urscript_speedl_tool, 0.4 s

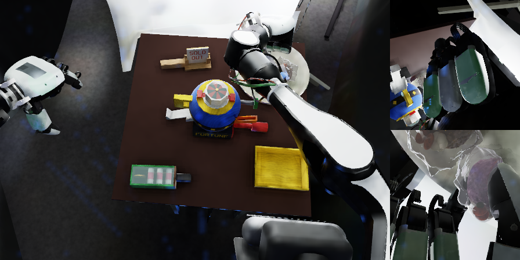R 180 726 473, -31 92 22, -57 0 -82, 19, tips 46 93 66, 47 50 71, 21 76 6, 35 74 -10, 48 73 -25. L -304 676 314, 50 85 -15, 33 -3 94, 97, tips 27 -131 74, 27 -7 78, 20 -73 13, 36 -71 1, 49 -73 -16. Camera 767, 0 94 35, 100 0 0

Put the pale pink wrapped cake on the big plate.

speedl(in_tool([0.004, 0.001, 0.011, 0.00, 0.01, 0.01]), a=5) # right
rq_move(149) # right
set_thumb([-0.001, 0.013, 0.003]) # right
set_index([0.001, -0.012, 0.004]) # right
set_middle([0.000, 0.000, 0.000]) # right
set_ring([0.000, 0.000, 0.000]) # right
set_little([0.000, 0.000, 0.000]) # right
speedl(in_tool([0.000, 0.000, 0.000, 0.00, 0.00, 0.00]), a=5) # left
rq_move(0) # left
set_thumb([0.000, 0.000, 0.000]) # left
set_index([0.000, 0.000, 0.000]) # left
set_middle([0.000, 0.000, 0.000]) # left
set_ring([0.000, 0.000, 0.000]) # left
set_little([0.000, 0.000, 0.000]) # left
